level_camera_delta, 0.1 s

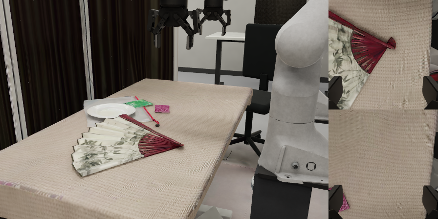R 195 125 1400, -2 100 3, 94 2 -33, 85. L 25 118 942, 0 100 0, 93 0 -38, 85. Camera 422, 0 31 95, 100 0 0

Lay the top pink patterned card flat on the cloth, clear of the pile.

R439548473498491499500
